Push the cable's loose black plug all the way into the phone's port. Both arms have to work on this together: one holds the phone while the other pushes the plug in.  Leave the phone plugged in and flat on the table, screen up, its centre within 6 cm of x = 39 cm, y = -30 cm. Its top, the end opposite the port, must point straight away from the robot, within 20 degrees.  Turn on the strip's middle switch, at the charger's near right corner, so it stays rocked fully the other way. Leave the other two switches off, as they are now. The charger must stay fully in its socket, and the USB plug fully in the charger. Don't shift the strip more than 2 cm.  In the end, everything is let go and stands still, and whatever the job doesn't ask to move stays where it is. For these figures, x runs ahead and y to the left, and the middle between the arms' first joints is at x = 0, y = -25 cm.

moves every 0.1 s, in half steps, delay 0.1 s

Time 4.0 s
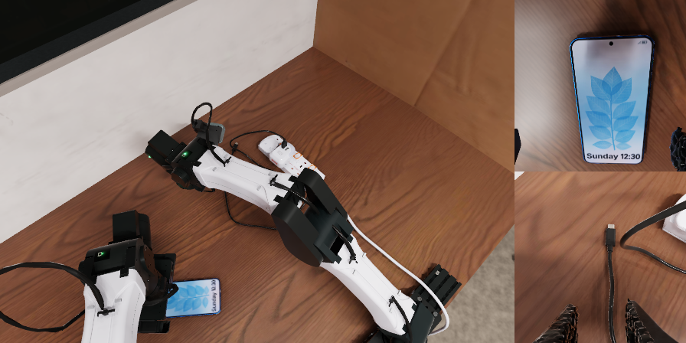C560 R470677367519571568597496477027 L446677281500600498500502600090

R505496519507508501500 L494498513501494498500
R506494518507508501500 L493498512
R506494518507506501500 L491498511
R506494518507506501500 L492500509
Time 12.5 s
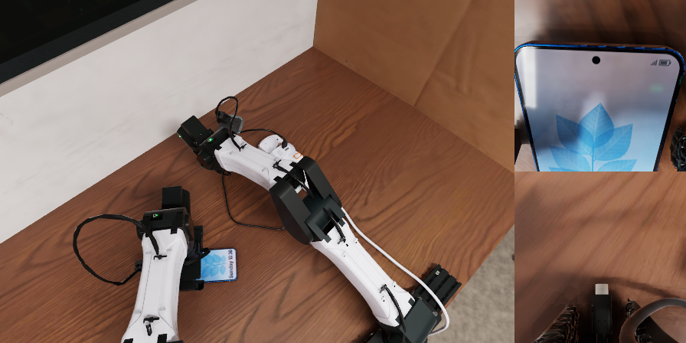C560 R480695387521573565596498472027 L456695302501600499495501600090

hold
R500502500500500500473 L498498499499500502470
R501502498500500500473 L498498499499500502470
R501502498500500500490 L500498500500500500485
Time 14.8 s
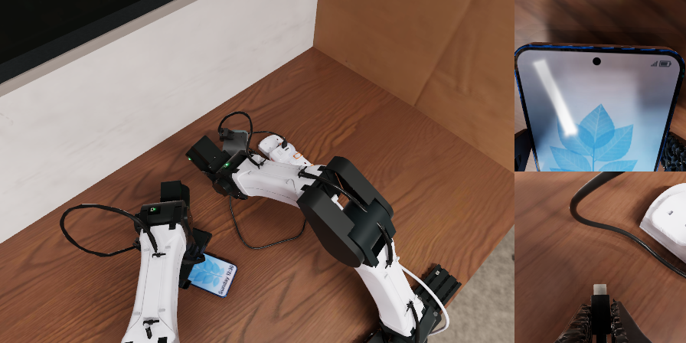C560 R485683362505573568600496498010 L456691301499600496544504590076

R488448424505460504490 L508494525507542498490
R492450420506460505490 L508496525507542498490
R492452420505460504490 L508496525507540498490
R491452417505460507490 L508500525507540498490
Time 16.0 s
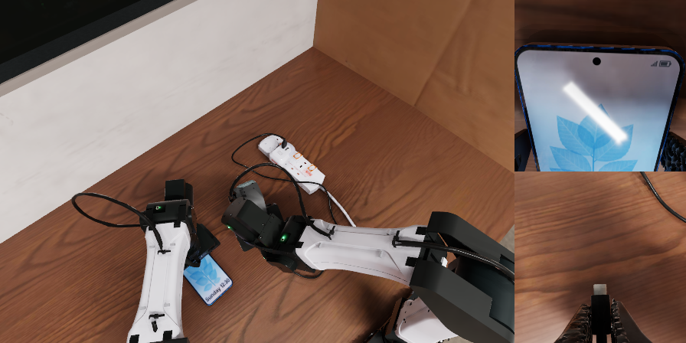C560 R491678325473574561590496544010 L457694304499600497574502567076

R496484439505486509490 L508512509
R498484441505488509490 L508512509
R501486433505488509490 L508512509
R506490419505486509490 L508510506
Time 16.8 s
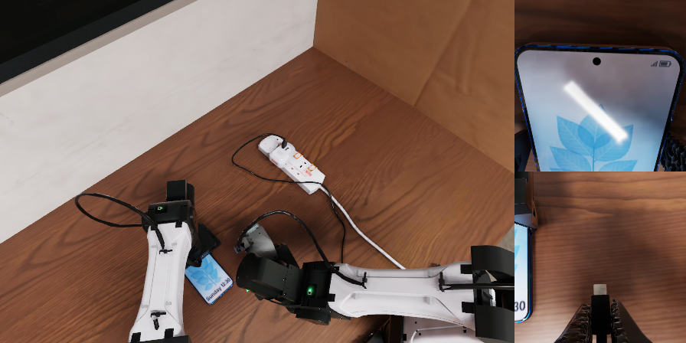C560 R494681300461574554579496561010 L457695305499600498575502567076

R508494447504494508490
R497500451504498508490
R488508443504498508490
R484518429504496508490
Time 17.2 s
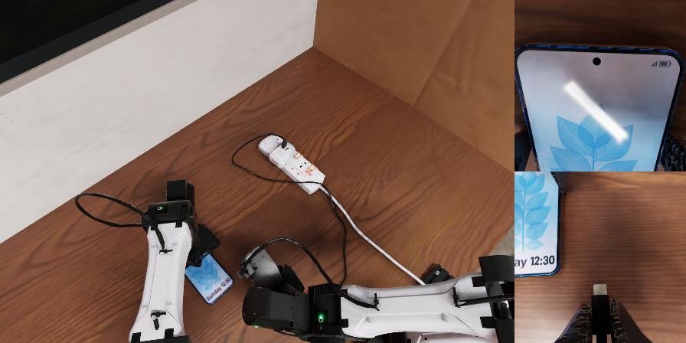C560 R493682289457574552574497567010 L457695305499600498575502567076

R490514455505502507490
R478514474504506508490
R466512482504506511490
R459512481502504510490
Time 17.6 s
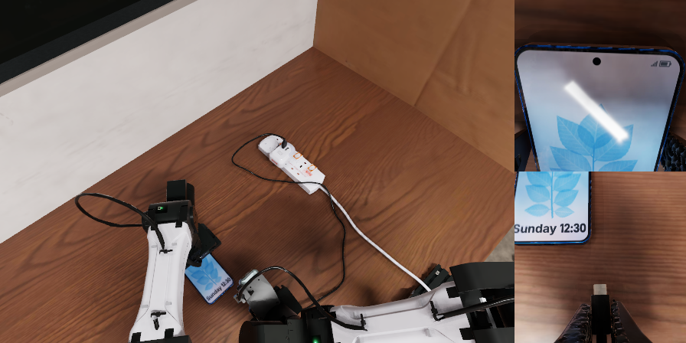C560 R492689282458575551573495568010 L457695305499600498575502567076

R455500483502504513490
R452488486503504515490
R455486491503504515490
R459486496504502514490
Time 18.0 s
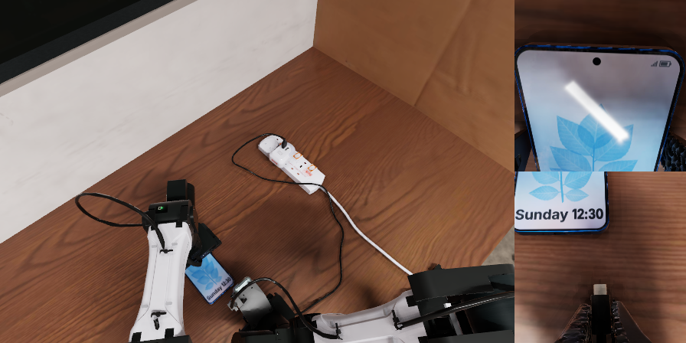C560 R489693280459575552574494567010 L458695305500600498575501567076

R460486498504502514490
R460484501504502514490
R461484503502502513490
R461484503504500511490
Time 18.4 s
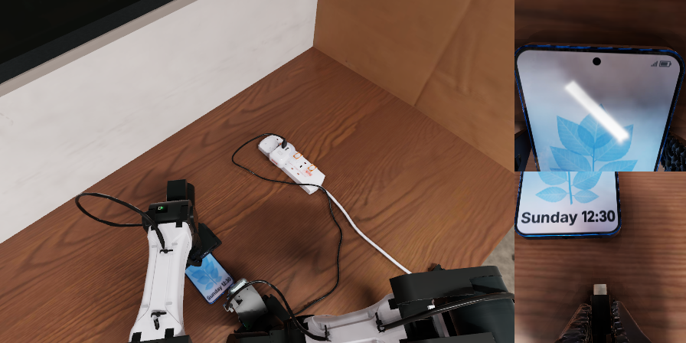C560 R487694280458575552574495567010 L458695306500600499575501567076

R465484502504500511490
R470482501504500511490
R473478501504500511490
R476478501502500510490
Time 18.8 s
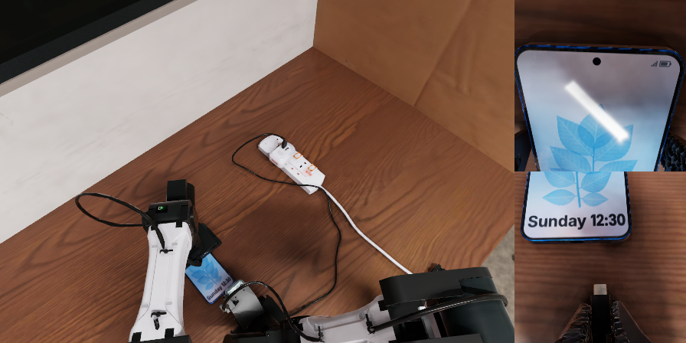C560 R486695280458574552574495567010 L458695306500600499575501567076

R475478502502500510490
R475478502502500510490
R480482502504502508490
R490488502503502505490
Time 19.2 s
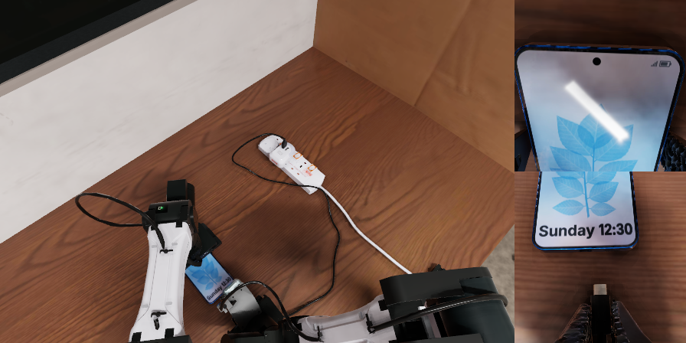C560 R483693280455573552574497567010 L458695306500600499575501567076

R496492502
R497496500
R498496499
R497498497
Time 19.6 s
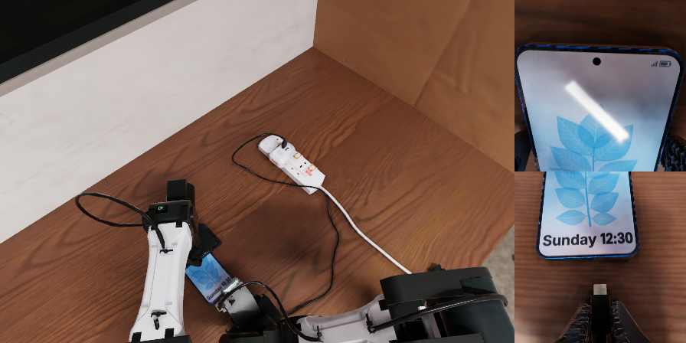C560 R483692281455572553575497567010 L458695306500600499575501567076

hold
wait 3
R493502502
R489506504
R486508504
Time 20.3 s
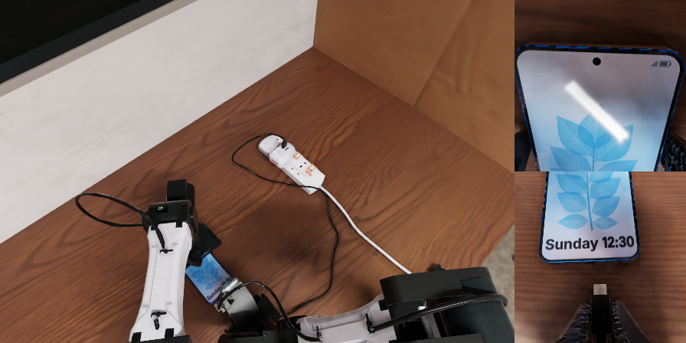C560 R481692281454571553575498567010 L458695306500600499575501567076

R491510505
R491510508
R489512509
R492512506
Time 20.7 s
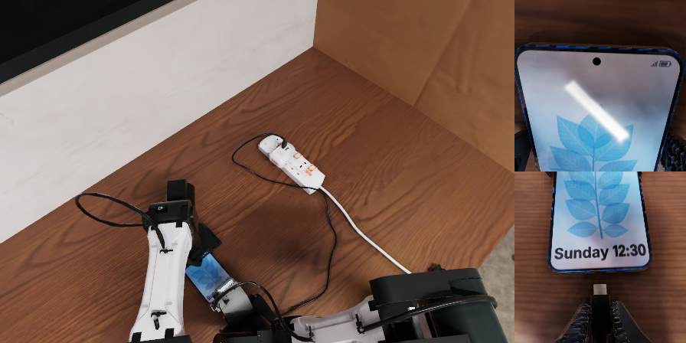C560 R479693281454571554575499566010 L458695306500600499575501567076

R496510505
R500508503
R500506503
R502508501
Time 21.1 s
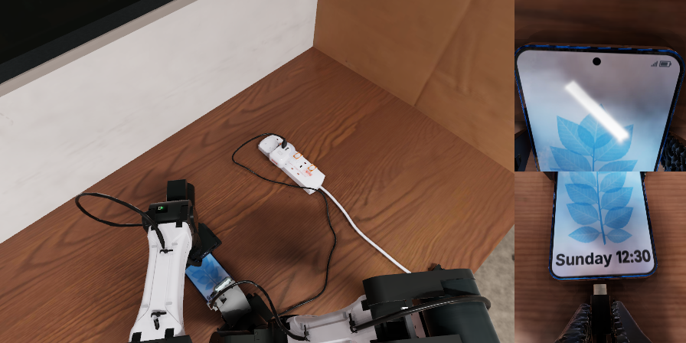C560 R478693282454571554575498566010 L458695306500600499575501567076

R502508501
R503506500
R501504498
R500504497
hold
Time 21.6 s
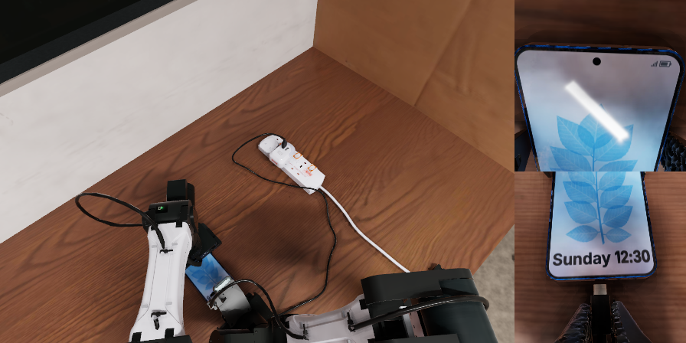C560 R478694282455571553575498567010 L458695306500600499575501567076

hold
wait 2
R500500503
R500500506
R500500506
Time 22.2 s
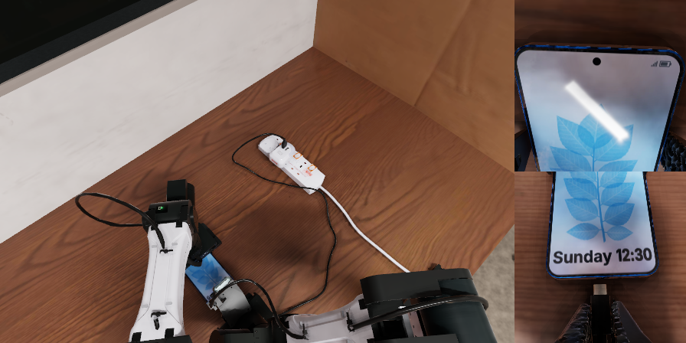C560 R478694282455572553575498567010 L458695306500600499575501567076

R499500504
R497500503
R496500505
R496500505
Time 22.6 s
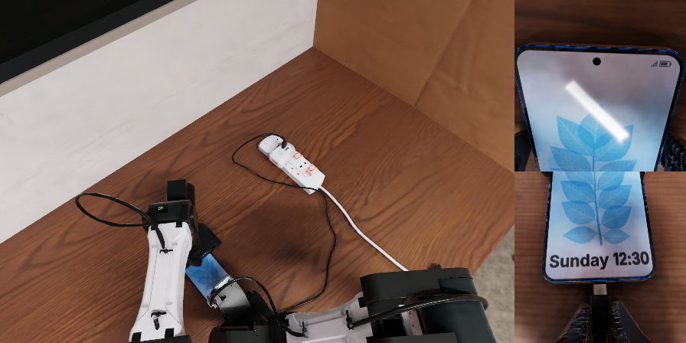C560 R478694283455572553575497567010 L458695306500600499575501567076

R495498503
R495498503
R496498502
R497496503
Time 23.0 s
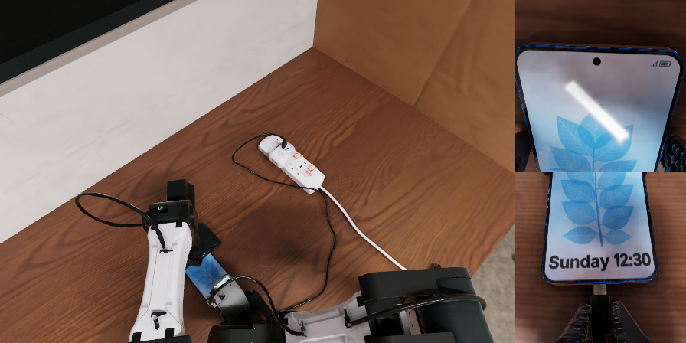C560 R478694283455572553574497567010 L458695306500600499575501566076

R497496503
R497496503
R497496503
R497496503
R497496503
R497496503
R497496503
R497496503
R499496502
R497496500
R499496502
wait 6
R497498503 L501500498
R495496506
R489496509 L502500494
R487496512 L504500493
R484494516503500503490 L505500491
R483492514 L507500488
R481492516 L510500485
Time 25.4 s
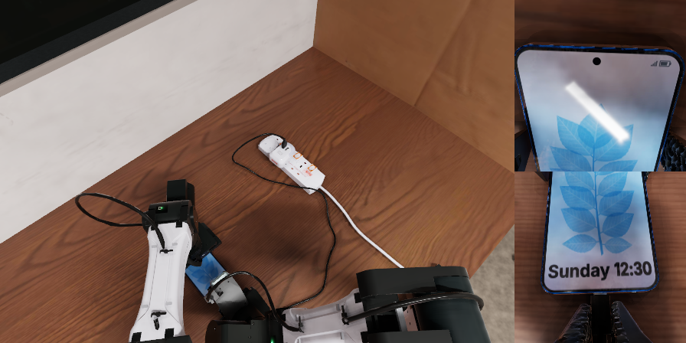C560 R477694285455572552574498567010 L457695306499600500575501566076

R479490519505500504490 L513500482
R479490519506502505490 L515500479
R478488520506502505490 L519500477495502496490
R478488523506502505490 L523502475494502495490
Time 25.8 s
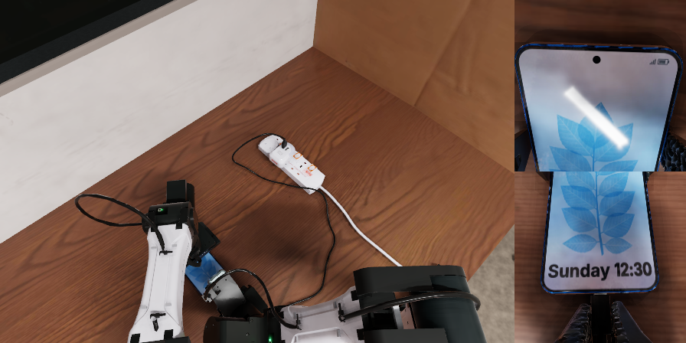C560 R476695286455572552573497568010 L456695307496600502575501567076

R477486525505502507490 L526502472492502494490
R479486522505504507490 L529502472492502491490
R483486520503504505490 L530502470491502489490
R483486520505504507490 L533502470489502488490
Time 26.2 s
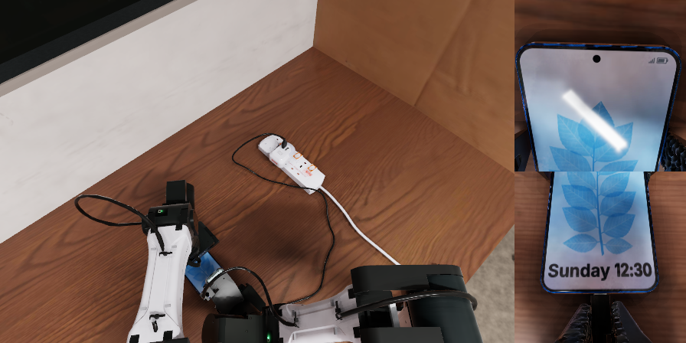C560 R475695286454572552573497569010 L455695307494600504575502567076

R485486518505504507490 L534502469489502488490
R485486518505504507490 L534502469489502488490
R485486518505506507490 L534502469489502488490
R485486518505506507490 L534502469489500488490
R485486518505506507490 L534502469489502488490
R490490512500502503490 L524502478489502488490
R494494508496500502490 L514502486489502488490
R497496503 L507500495490502487490
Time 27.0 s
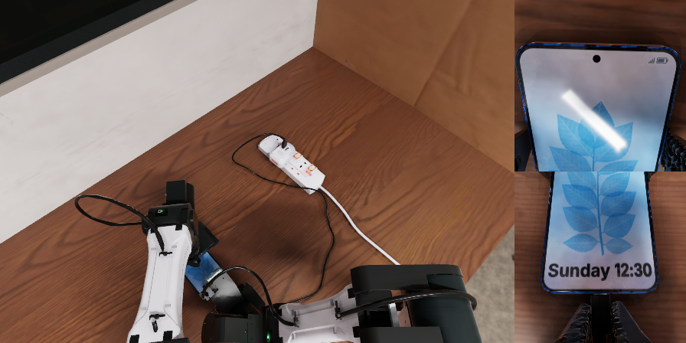C560 R474694286453572551572498569010 L454695308493600503575503567076

R504500495 L500500503492502488490
R507502495497500500516 L503500500495500488515
R508504494498500499516 L504500498496500489515
R508504494497498497513 L505500497498500490511
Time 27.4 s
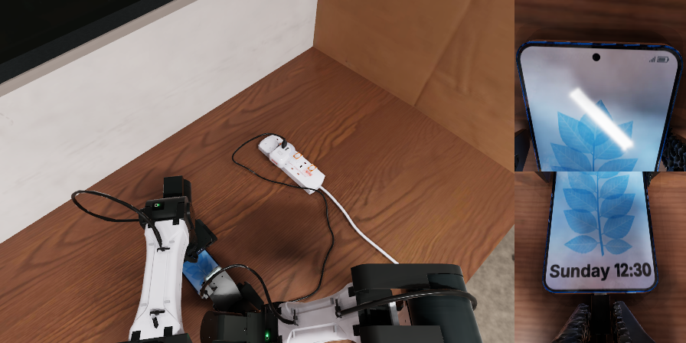C560 R474694287453571552573498568025 L455695307497600499575503566089

R508506491
R508508491
R509508489
R523468491 L499462502
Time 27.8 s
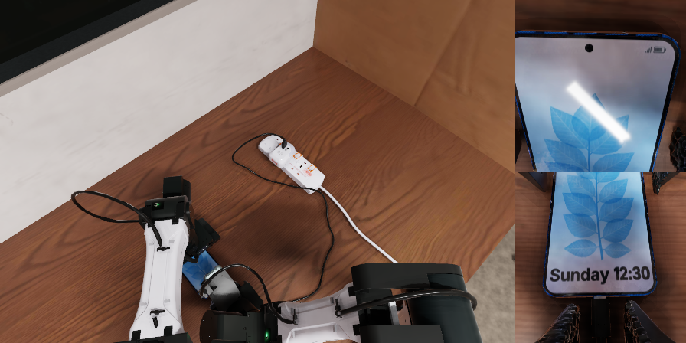C560 R473693287453571552573498568025 L456695308499600499575501566089

R536426491 L499426502
R542420512497498503493 L489408501506500502500
R545442533498498506493 L479404503515500504500
R561480546 L474408491512500505500
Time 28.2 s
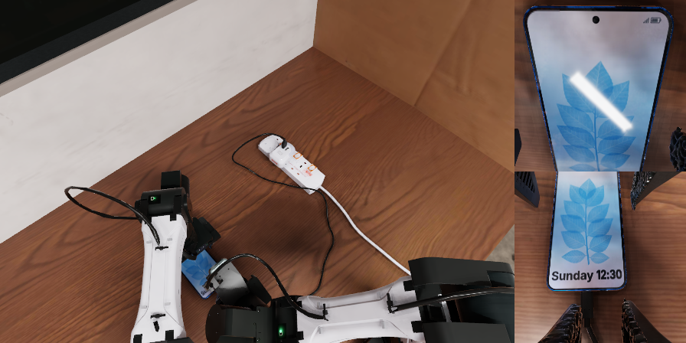C560 R478679290450569553575502567019 L457689305501600493576503565089

R576508546496494486494 L462402473512498505500
R572512545495490488494 L454398464515498504500
R569512545496488489500 L450400457517498504500
R569512542496486489495 L449408455515498504500
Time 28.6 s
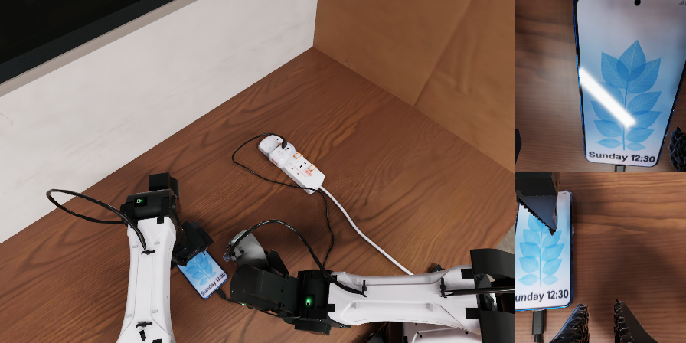C560 R489675302453569555577502564014 L452682299502600493575503566089

R566512540495484488495 L452416452512500505500
R563512537493484489500 L455424451512500505500
R560516537493484489500 L466436469512502505500
R557520535493482489500 L479444485513502506500
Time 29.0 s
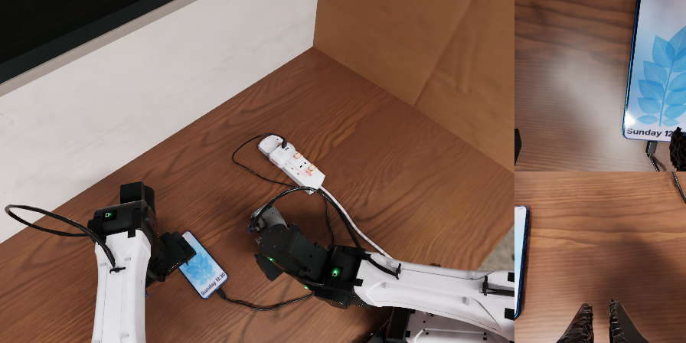C560 R499672314454569556578501563009 L445676291502600493575503566089

R555520534493482489500 L488454495513500506500
R548524536492478491491 L491458498510500506500
R543524539491476492491 L493454499510500506500
R536524541491474495500 L492454501512498505500
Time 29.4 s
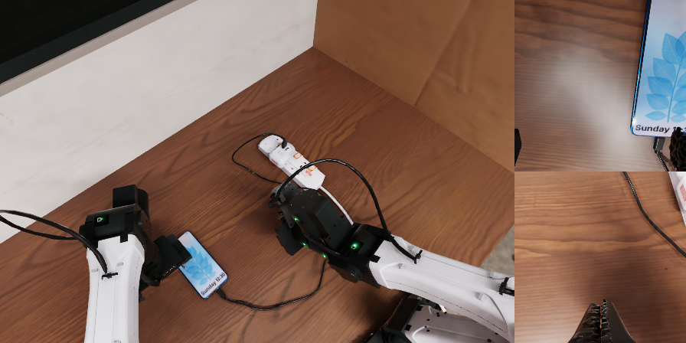C560 R510671325456570557578499562000 L445675290502600493576503565089

R524522546491472495500 L492456501512498505500
R515514554494472498500 L493468499507498504500
R508510559496472502500 L494486498
R509510560496472502500 L496502499
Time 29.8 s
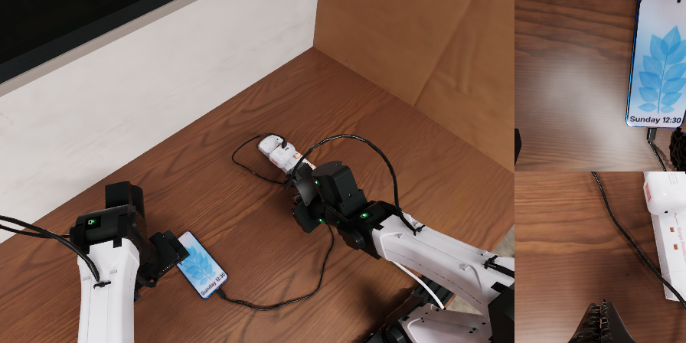C560 R518674337456573552576498565000 L445669291501600499576500565089

R508510562497472503500 L496506499
R510508563497472503500 L497506497
R511512562496474505500 L498506499
R511514562495474503500 L498506499
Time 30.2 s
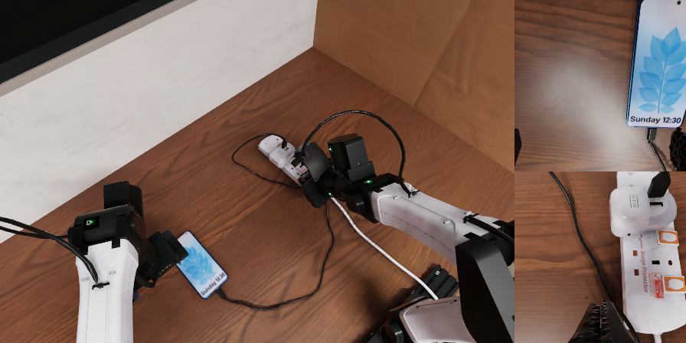C560 R523674351453573550572498569000 L444669291501600499576500566089

R509514555495476503500 L500506500
R500512534496478505500 L500506500
R497512526496480505500 L500506500
R498514521496482505500 L500504500
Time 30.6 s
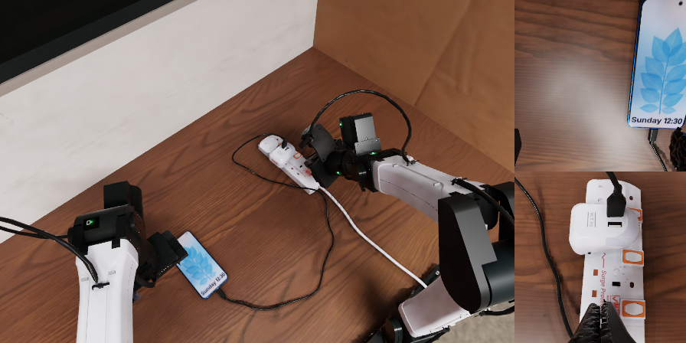C560 R526674360451573547568498573000 L444669291500600499576501566089

R499516523495484506500 L500504500
R499516517493486505500 L500504500
R495516512493486505500 L500504500
R492514509493488505500 L500504500
